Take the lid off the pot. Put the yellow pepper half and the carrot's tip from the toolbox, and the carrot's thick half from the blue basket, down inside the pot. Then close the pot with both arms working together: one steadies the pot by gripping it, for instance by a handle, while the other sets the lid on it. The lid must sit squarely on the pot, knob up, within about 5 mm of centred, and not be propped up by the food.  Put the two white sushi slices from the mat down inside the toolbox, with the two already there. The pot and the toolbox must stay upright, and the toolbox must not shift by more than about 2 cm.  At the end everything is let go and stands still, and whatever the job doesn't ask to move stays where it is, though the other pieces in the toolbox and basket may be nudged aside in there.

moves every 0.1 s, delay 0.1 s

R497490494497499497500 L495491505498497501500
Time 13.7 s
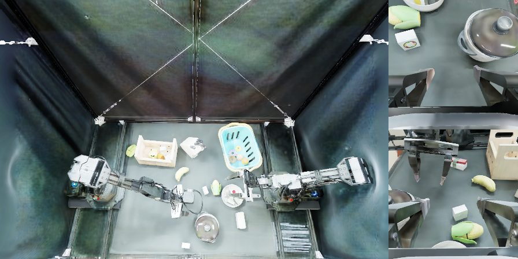C564 R546762304407536499499496400061 L506789285562577485507514599062

R495481487494498494500 L490482510496493502500
R489476476492496489500 L484475519495489503500
R485476468492493485500 L480476525495487503500
R484480465493493482500 L476481528496486504500
R484485464493494480500 L474484529497486505500
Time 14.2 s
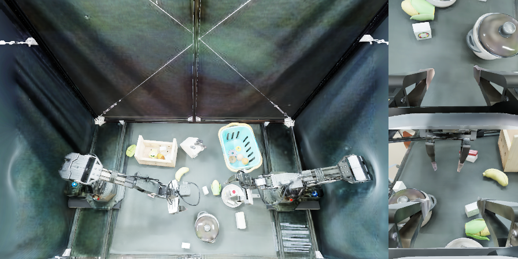C564 R543756297414551492502488401061 L499783291559580488493520598062

R485488465495495479500 L473486529497485506500
R485489466496495479500 L473488529497485506500
R486492468498495480500 L474490531498484506500
R486493468498496480500 L474491531498483505500
R487495467499497479500 L474493531498482505500
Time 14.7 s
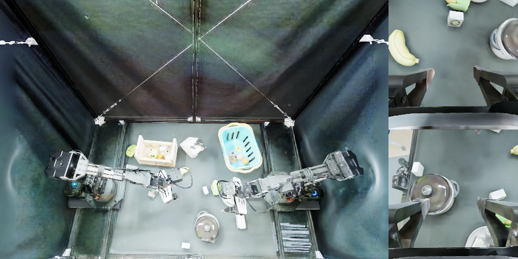C564 R538755283437576483503481402061 L488778303553585497468523592062

R487496467499497479500 L474493532498482506500
R488497468500497479500 L475494533499481506500
R488499469501498479500 L475495533499480506500
R489500469502498480500 L475497533500480506500
R490502469502498480500 L476498534500479506500
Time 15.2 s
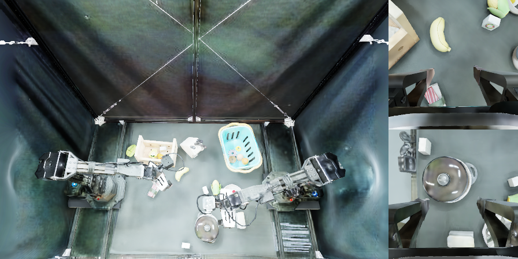C564 R532757271468593483499482402061 L477776317544589509440522577062

R492505472503499480500 L478499533500479507500
R493507476504500480500 L479498532500479507500
R495512484503500485500 L480499531501479507500
R497516490502500491500 L484496532501480506500
R498508494500500497500 L486496532501480506500
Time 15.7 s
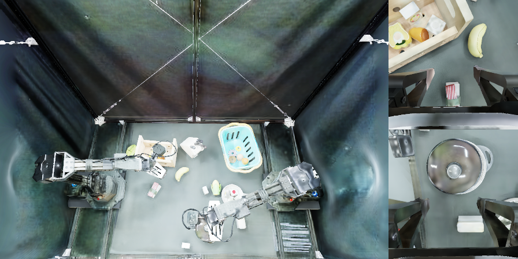C564 R530765263499599489495489401061 L466777331528594520417514554062

R498498495 L486498532501479506500
R498492494 L487500531502479507500
R498491495 L487500531502479508500
R498490495 L488501531502480508500
R498491495 L487502531502480508500
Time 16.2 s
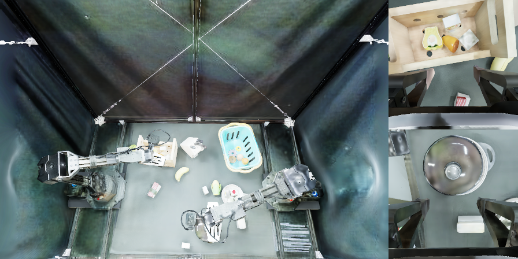C564 R530768262502599489495489401061 L459777343510596527403503525062

R499491496 L487504530502480509500
R499493498 L488505529502480510500
R500494499 L490508526502483511500
R500495500 L491510521501486510500
R500496500 L494509517501488509500
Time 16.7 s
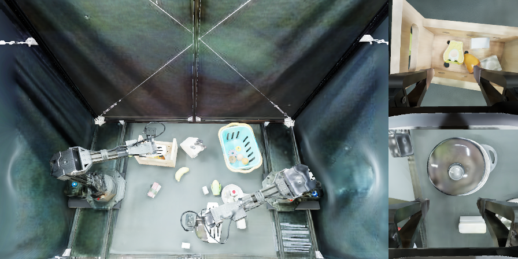C564 R529767261500599489495489401061 L453781354488595528401488496062

R500498500 L497508513501492506500
L499508509501496504500
L500507506502497502500
L501506505
L501506505501499501500
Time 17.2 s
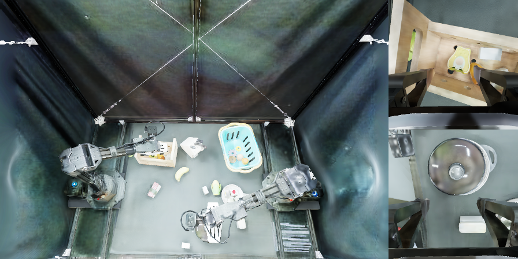C564 R529766261500599488495488401061 L451786358478594527403481487062

L500506504501499502500
L498506504
L499503504
L499501503
L499500503
